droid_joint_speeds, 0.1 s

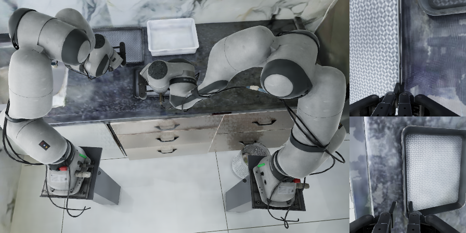R joints 41 26 20 -117 -45 144 -1, 346 67 103, 33 2 -94, 94 10 33, 22. L joints -34 32 20 -138 -3 188 66, 567 359 20, 39 6 -92, -91 -12 -39, 5. Camera -280 -11 1125, 44 1 -90, 5 -100 1

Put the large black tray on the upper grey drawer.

[0.07, 0.07, -0.01, 0.09, -0.03, -0.02, -0.01, 0.75, 0.00, 0.01, 0.00, 0.01, 0.00, 0.00, 0.00, 1.00]
